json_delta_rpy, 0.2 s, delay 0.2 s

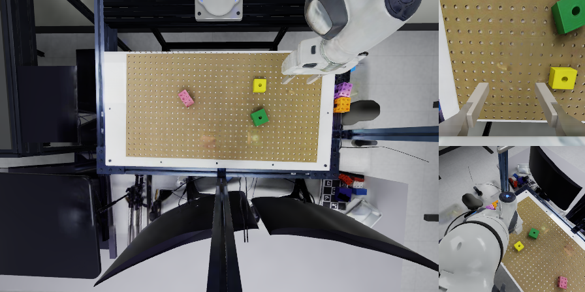R 400 313 111, 2 2 -100, 0 -100 -2, 79. Camera 624 13 694, 6 -1 -100, 0 100 -1

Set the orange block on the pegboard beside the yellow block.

{"arm": {"position": {"x": 13.1, "y": 54.9, "z": -4.6}, "rotation": {"roll": 0.0, "pitch": 0.1, "yaw": -0.4}, "grip": 1.00}}
